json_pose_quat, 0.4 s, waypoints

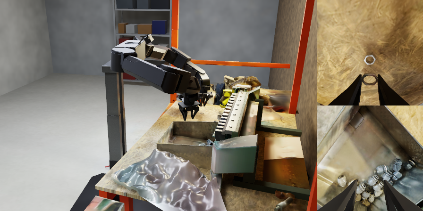R 458 -169 175, 0 13 -99, 85 53 7, 43. L 527 354 67, -1 -8 -100, -84 -55 5, 26. Base. Camera 533 -1683 797, -15 93 -34, 99 16 0
{"right": {"position": [0.458, -0.169, 0.175], "rotation": [0.031, -0.483, -0.873, -0.059], "gripper": 0.043}, "left": {"position": [0.527, 0.354, 0.067], "rotation": [0.036, 0.879, -0.475, 0.014], "gripper": 0.026}, "base": [0.000, 0.000, 0.000]}

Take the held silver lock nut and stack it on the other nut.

{"right": {"position": [0.446, -0.213, 0.169], "rotation": [-0.017, -0.493, -0.869, 0.037], "gripper": 0.044}, "left": {"position": [0.530, 0.347, 0.057], "rotation": [0.000, 0.874, -0.487, 0.003], "gripper": 0.000}}
